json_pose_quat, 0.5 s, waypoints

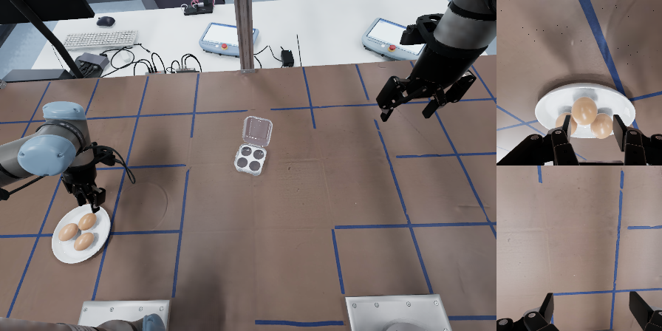R 512 -352 291, -14 -5 -99, -1 -100 6, 87. L 388 516 74, -52 27 -81, -42 -91 -2, 51. Camera 222 -14 694, 42 4 -91, -2 -100 -5
{"right": {"position": [0.512, -0.352, 0.291], "rotation": [0.027, 0.997, -0.006, -0.071], "gripper": 0.087}, "left": {"position": [0.388, 0.516, 0.074], "rotation": [0.078, -0.930, 0.201, 0.299], "gripper": 0.051}}

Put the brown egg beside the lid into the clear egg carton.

{"right": {"gripper": 0.088}, "left": {"position": [0.366, 0.539, 0.078], "rotation": [0.069, -0.924, 0.199, 0.320], "gripper": 0.052}}
